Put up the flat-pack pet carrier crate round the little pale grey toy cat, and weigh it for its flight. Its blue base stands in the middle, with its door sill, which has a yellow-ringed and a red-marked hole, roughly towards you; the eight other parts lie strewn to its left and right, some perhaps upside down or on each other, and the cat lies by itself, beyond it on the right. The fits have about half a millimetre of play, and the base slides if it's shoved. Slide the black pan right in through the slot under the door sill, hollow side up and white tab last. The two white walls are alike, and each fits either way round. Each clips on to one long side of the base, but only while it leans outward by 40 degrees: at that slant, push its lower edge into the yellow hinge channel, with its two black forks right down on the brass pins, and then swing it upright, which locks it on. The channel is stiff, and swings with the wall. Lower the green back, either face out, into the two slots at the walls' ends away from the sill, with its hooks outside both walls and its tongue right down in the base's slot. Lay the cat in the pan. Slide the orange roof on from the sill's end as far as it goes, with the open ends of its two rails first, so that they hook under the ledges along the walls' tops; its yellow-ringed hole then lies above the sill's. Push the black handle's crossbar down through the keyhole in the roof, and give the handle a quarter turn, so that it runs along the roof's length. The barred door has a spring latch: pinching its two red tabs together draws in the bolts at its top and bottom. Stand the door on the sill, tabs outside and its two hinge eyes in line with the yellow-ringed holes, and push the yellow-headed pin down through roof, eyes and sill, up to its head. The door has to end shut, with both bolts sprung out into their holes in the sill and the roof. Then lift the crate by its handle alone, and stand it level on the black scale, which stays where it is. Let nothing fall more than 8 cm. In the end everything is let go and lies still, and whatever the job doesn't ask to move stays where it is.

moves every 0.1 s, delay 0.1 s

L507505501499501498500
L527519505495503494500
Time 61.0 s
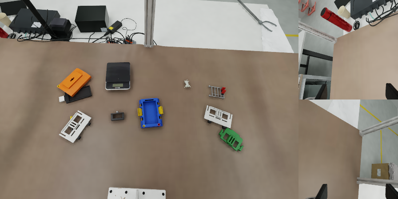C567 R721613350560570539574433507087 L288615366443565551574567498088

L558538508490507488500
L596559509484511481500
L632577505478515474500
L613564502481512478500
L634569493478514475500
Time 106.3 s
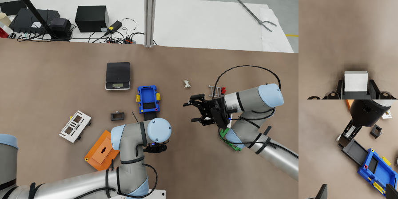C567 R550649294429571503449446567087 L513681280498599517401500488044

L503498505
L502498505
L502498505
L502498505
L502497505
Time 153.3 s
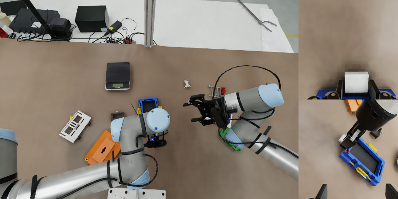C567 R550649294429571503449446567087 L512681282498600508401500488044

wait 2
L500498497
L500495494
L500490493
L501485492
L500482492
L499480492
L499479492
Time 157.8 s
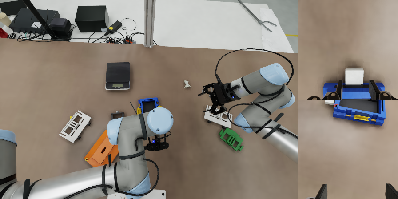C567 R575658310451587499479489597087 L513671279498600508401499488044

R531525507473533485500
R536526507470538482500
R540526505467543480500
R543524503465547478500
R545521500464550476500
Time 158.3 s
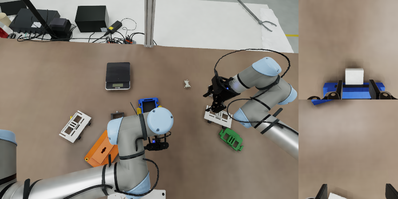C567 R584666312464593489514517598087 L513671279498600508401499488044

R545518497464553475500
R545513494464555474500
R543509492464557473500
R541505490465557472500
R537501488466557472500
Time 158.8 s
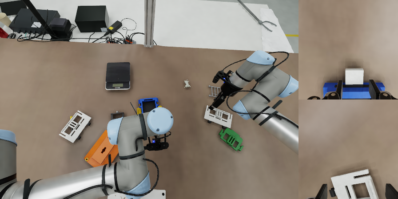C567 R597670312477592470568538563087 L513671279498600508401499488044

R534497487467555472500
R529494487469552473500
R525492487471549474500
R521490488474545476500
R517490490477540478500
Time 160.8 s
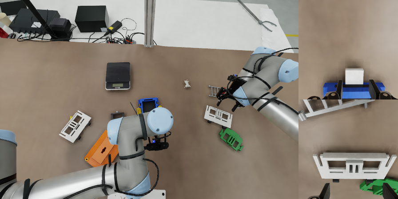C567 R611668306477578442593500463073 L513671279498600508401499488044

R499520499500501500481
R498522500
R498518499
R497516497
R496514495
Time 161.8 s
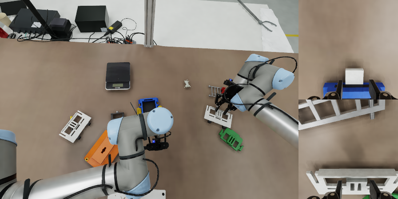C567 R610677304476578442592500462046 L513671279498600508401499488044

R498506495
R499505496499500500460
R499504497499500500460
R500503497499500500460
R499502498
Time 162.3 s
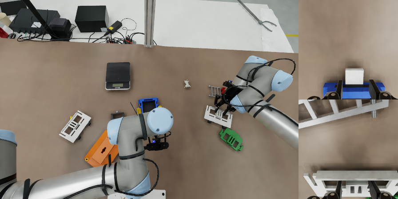C567 R610679303476578442592500462042 L513671279498600508401499488044

R499501498500500501461
R499501499500500500468
R499501499500500500468
R499501498500500500468
R500501498
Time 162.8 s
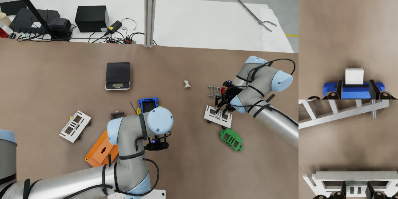C567 R610679303475578442592500461032 L513671279498600508401499488044

R500501498
R499501498
hold
R500499501
R500498504
R500498504
R500492504
R500486504
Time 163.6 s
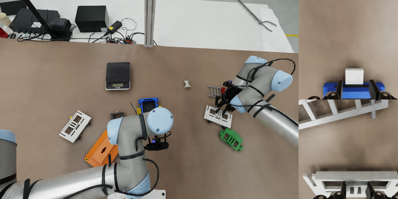C567 R610679304475578442592500461032 L513671279498600508401499488044

R499486502
R498482502
R499480501
R500482500
R501487499
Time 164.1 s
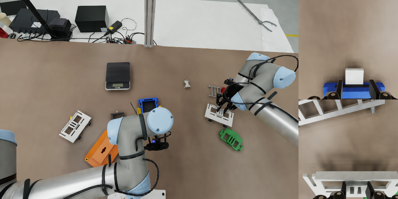C567 R610674304475578442592500461032 L513671279498600508401499488044

R500492499
R500495499
R500498500
hold
hold
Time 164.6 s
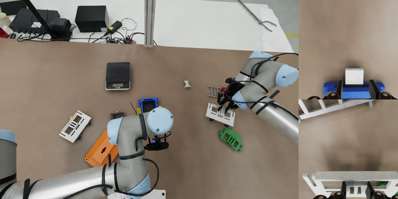C567 R610672304475578442592500461032 L513671279498600508401499488044

hold
L494499508500500497500
L478497528500500492500
L456491551500500484500
L434482569500502478500
L423473573501503476500
L429471562501504478500
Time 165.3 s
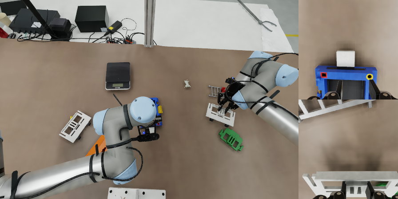C567 R610672304475578442592500462032 L505669289510599508401511488044

L447477543502503485500
L466484525501502491500
L481492513501501495500
L490496506
L495499502
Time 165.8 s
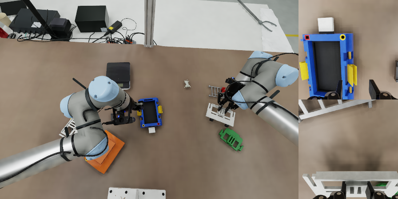C567 R610672304476578442592500462032 L490663302525596509404526491044

L497500501
L498500500
L498501500
L498501500
L498501500
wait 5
L500500501
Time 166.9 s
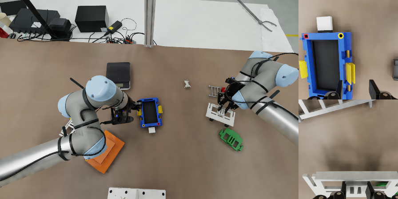C567 R610672304475578442592500462032 L489662302526596509404527491044

L500501503500499498500
L501503507501499496500
L500506511502498493500
L499508514503497490500
L498510518504496487500
L496510520504495484500
L492509522504494482500
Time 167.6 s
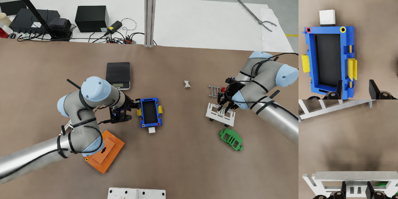C567 R610672304475578442592500462032 L489664305534593512407535490044

L489508522504494480500
L484506521504494478500
L479503519504494477500
L474501517504495476500
L469498514504495476500
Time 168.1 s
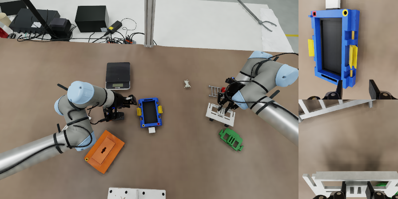C567 R610672304475578442592500462032 L486666312552584519417554486044

L465495510503496476500
L462492507503496476500
L460490503502497477500
L458489500501497478500
L459488498501498480500
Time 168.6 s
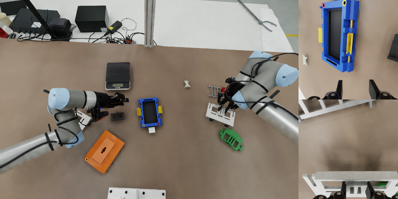C567 R610672304475578442592500462032 L476664315570567524434574485044

L460488496501498482500
L464489496500499484500
L470491496500499487500
L478493497500500491500
L486496498500500494500
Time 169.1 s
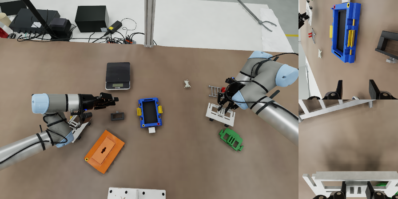C567 R610672304475578442592500462032 L464661314581553526449585485044

L492498499500500497500
L496499499
L498500500
hold
hold
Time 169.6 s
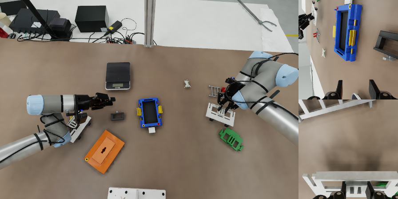C567 R610672304475578442592501462032 L462660313583550526452587485044

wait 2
R488498504502494502490
R455493514508480507490
R405483527517460514490
R345470537527439523490
R362472532524446520490
R394478522518459516490
R363466522523450520490
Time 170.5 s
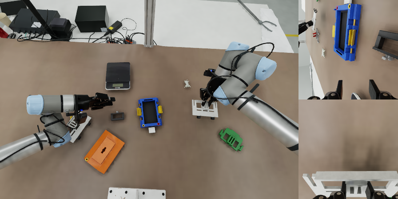C567 R582667312486584448598518502032 L461660313583550526452586485044

R394473515517462515490
R341452516526445522490
R372460510521456518490
R402468506516467514490
R369450502522458519490
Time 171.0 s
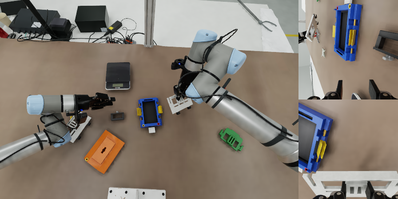C567 R545657318491592462581529551032 L462660313583550526452587485044

R398460500517468515490
R361439495524457520490
R391450494519466516490
R380440489522464517490
R397446488519469515490
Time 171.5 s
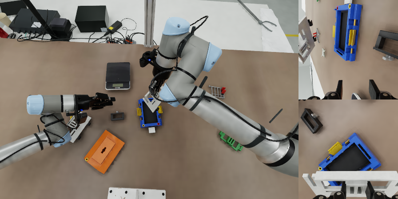C567 R511643318486596477550527582032 L462660313583550526452587485044

R423458490514477511490
R450472492509485507490
R472484495505492504490
R485492497502496502490
R492496498
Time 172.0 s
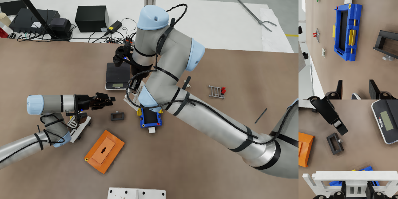C567 R490632315480597487528519594032 L462660313583550526452587485044

R495497498
R497499498
R498499498
R498500498
R498500498
R498500498
R498500498
R498500498
R498500498
R498500499
hold
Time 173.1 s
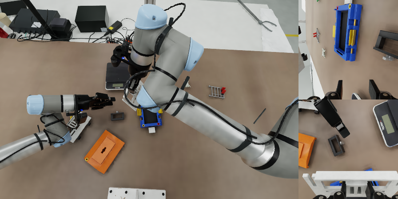C567 R488631315479597487527519594032 L462660313583550526452587485044

hold
hold
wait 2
R496518496502495500490
R486557484504485500490
R477596470506474500490
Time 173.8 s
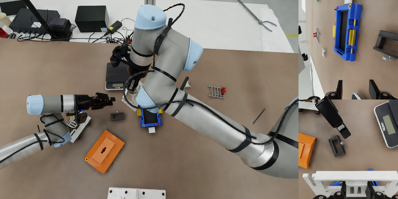C567 R488632315479597487526519595032 L462660313583550526452587485044

R476606465506472500490
R482586470505477500490
R490558479503485500490
R496533487502492500490
R500517493501496500490
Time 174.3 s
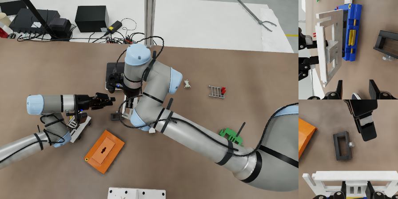C567 R481656307482597487503513599032 L462660313583550526452587485044

R501509497
R502506499
R502504500
R502503500
R502502500
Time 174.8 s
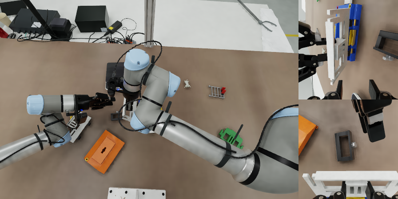C567 R481659305482598488500513599032 L462660313583550526452587485044

R502502500
R502502500
R502502500
R502501500
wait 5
R500500500
R500502500
R501503500
R501505500
R502506500
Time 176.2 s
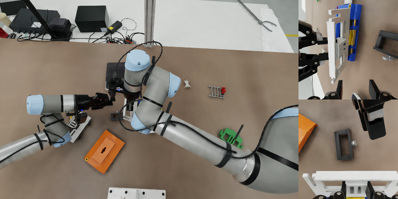C567 R481660305482598488500513599032 L462660313583550526452587485044

R502507500
R502506500
R502505500
R502504500
R502503500
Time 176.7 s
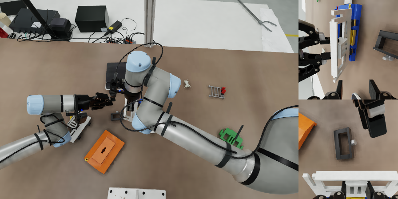C567 R482661306482598488500513599032 L462660313583550526452587485044

R501503500
R501502501
hold
R499500502
hold
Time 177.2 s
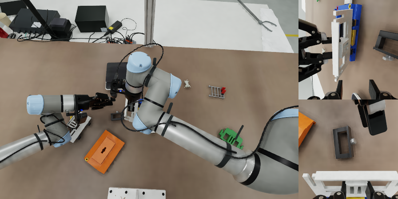C567 R482662306482598488500513599032 L462660313583550526452587485044

R499499502
R499499502
R499499502
R499498502
R499498502
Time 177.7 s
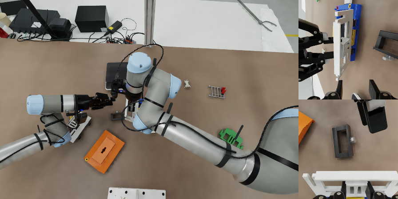C567 R483663306482598487501513599032 L462660313583550526452587485044

R500498502
R501498502
R501499500501499500490
R502500499502498501490
R503500498504497501490
R503501497504496501490
R502501497504496500490
R501501497504496500490
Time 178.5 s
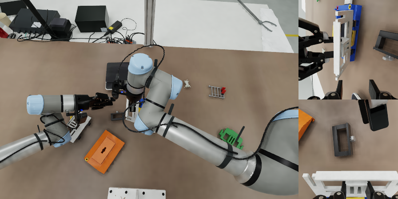C567 R484664306482598489498511599032 L462660313583550526452587485044

R501501497503496500490
R501500497503497500490
R501500497503497500490
R501500496503497501490
R501501496503497501490
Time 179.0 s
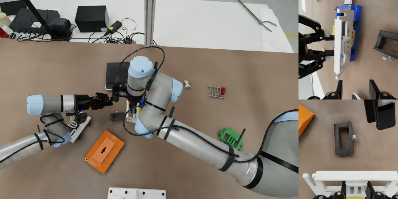C567 R484664305482598492495507600032 L462660313583550526452587485044

R501501496503496501490
R501501496504496501490
R501501496504496500490
R501501496504496500490
R502501496504496500490
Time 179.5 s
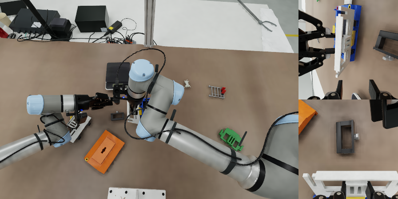C567 R485665304482598495491504600032 L462660313583550526452587485044

R502501497503497500490
R501500497502498500490
R500499498
hold
hold
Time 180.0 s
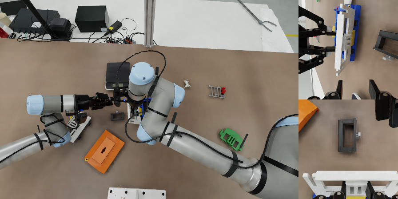C567 R485665304482598497489501599032 L462660313583550526452587485044

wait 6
R501502501
R502503501
R504504501
R505505502
R505505502
R504504502
R504504502
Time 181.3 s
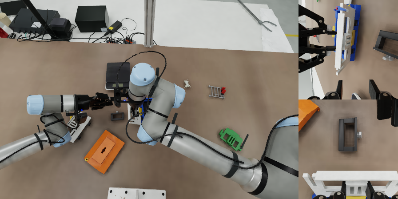C567 R486665303482598497488501599032 L462660313583550526452587485044

R503504502
R503502502500500501490
R503502502500500502490
R506499502499500508490
R509497503498501514490
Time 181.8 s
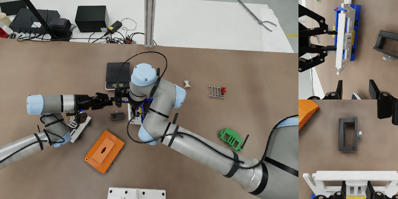C567 R486666303480598497488501599032 L462660313583550526452587485044

R513495503497501520490
R515494503497501524490
R514494502498501520490
R514495502498500520490
R514496502498500519490
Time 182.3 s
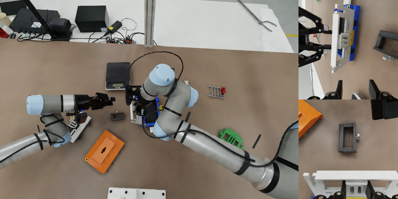C567 R489665304462592495488501599032 L462660313583550526452587485044

R513496502498500518490
R513497502498500518490
R512498502498500517490
R512499502498500517490
R511499501498500515490
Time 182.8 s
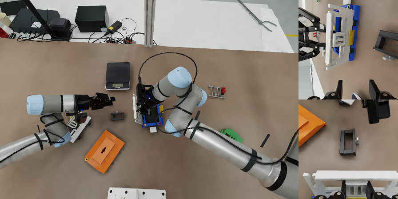C567 R492663304445583493488500599032 L462660313583550526452587485044

R510500501498500514490
R510500501498500512490
R509501501498500511490
R508501501498501510490
R507501501498501509490
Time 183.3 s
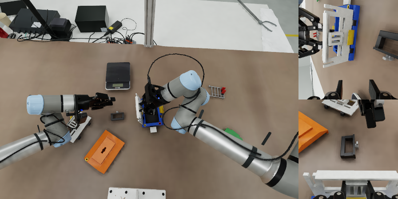C567 R494663305433574491487500599032 L462660313583550526452587485044

R507501501498501509490
R506502501499501507490
R505502501499500506490
R505502501499500506490
R505502501499500506490
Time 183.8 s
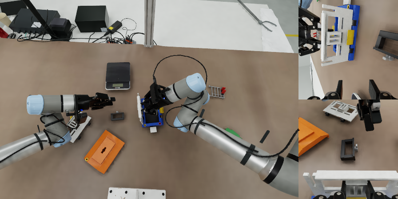C567 R496662305426567491488500599032 L462660313583550526452587485044

R505502501499500506490
R505502501499500506490
R504502501499500506490
R504502501499500506490
R504503501499501506490
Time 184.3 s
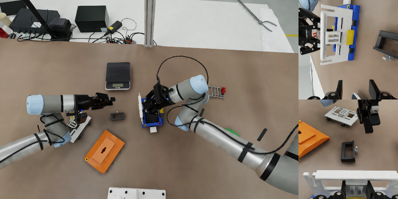C567 R497662305422562490487500599032 L462660313583550526452587485044

R504503501498501506490
R504503501498501505490
R503503501499501503490
R503503501
R502502500
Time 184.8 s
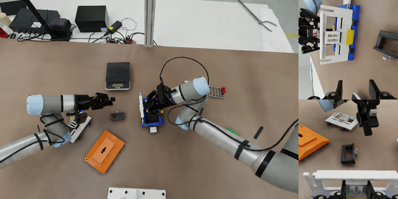C567 R498662305418557490488500599032 L462660313583550526452587485044

R501502500
R501502500
R501502500
R501502500
R501502500
R501502500
R501502500
R500502500
R500502500
R500502500
R501502500499500500514
R501502500499500500512
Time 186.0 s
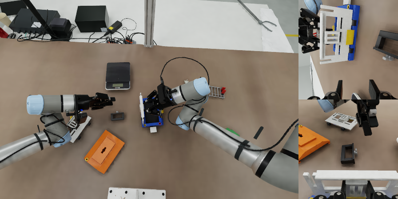C567 R498662305418556490488500599032 L462660313583550526452587485044

R506499501499500500512
R510495502499500499512
R514492502499500499512
R517488503
R518486503
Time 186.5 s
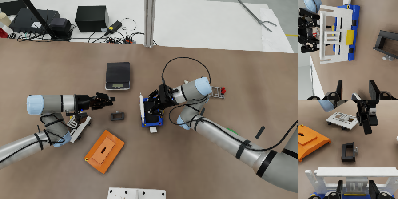C567 R500662305418557489488501599044 L462660313583550526452587485044

R519486503
R514489503
R510492503
R505495502
R503497502
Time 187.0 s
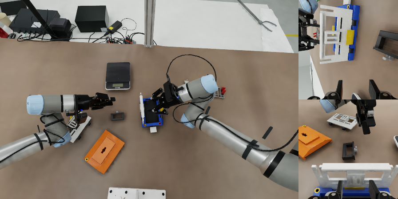C567 R505659306418557489488501599044 L462660313583550526452587485044

R501498501
R501498501
R500498501
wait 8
R499500500501501500500
R499501501502502499500
R499502503504505497500
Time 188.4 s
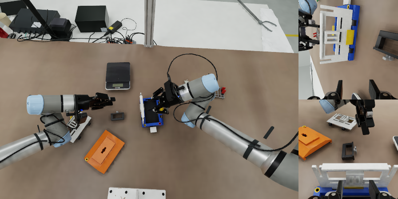C567 R505658306418557490488501599044 L462660313583550526452587485044

R499504503507508495500
R501504503510511493500
R506502502513513490500
R513499500515515487500
R522495497517515484500
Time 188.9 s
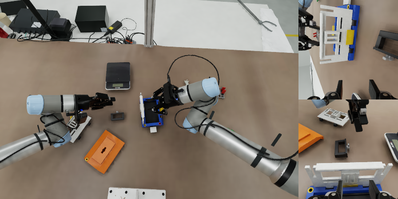C567 R506658308421562502497493600044 L462660313583550526452587485044

R532490494518515481500
R542483490519514479500
R550477486519513477500
R555472484519511476500
R557468482518509477500
